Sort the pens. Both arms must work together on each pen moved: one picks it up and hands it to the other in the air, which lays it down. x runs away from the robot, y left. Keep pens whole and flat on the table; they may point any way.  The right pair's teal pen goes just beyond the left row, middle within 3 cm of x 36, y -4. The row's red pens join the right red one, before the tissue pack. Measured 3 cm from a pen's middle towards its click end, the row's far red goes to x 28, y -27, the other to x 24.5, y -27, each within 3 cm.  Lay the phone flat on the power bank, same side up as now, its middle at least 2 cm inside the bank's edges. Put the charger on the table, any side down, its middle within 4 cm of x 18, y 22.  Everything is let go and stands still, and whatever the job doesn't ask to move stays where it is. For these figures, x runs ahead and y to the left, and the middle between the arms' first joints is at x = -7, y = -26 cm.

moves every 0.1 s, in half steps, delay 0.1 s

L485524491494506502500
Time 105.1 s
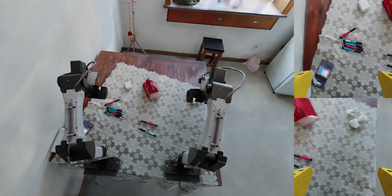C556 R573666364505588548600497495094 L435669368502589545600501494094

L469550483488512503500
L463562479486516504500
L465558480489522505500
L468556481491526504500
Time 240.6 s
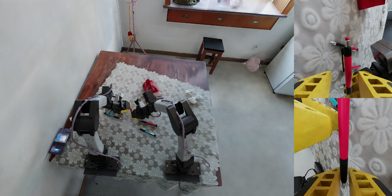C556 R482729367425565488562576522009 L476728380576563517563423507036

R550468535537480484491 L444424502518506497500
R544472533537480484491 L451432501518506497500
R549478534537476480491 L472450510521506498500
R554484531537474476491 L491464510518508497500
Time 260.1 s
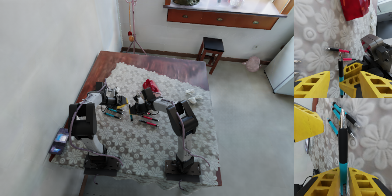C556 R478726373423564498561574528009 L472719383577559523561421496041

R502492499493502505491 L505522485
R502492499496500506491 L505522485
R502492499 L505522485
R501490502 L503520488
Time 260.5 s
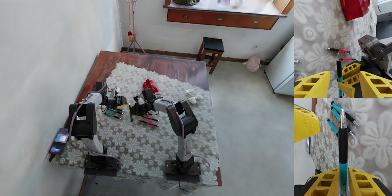C556 R478727372423563497561576525009 L472719383577559523561421497041

R501490502 L503520488
R501490502 L503520488
R501490502 L503520488
R501490502 L503520488
R501490502 L503520488
R501490502 L502518488
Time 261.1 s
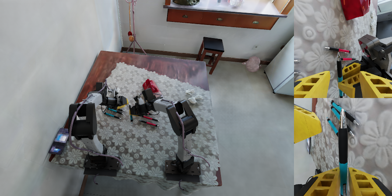C556 R478727372422563497560576524009 L473719383577559523561421497041

R501492502 L501514493
R498492501 L499508498
R498494501 L499506498
R498494501 L499506498
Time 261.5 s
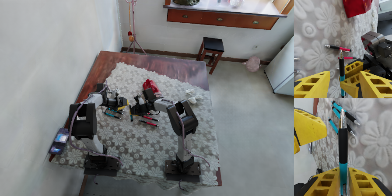C556 R478726372421562496559577524009 L473720382577560522561421498041

R498496501 L499506498
R499496503 L497506499
R499496503 L497506499
R499496503 L497506499
R499496503 L497506499
R499496503 L497506499
R499496503 L499506498
R499496503 L499504498
R499496503
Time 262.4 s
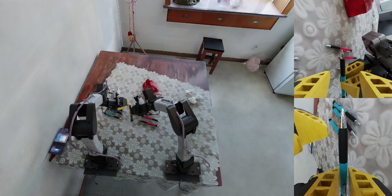C556 R478726372421561496559577524009 L473721381577560522562421498041

R499496503
R499496503
R499496503 L512512503
L522522506
L527526502
L516524497493498499500
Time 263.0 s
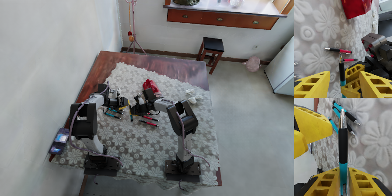C556 R478726372421561496559577524009 L475722383577560523562422494041

R498496501 L513526499491498499500
R499496503 L513528499491498499500
L515530500491498499500
L514530498491498499500
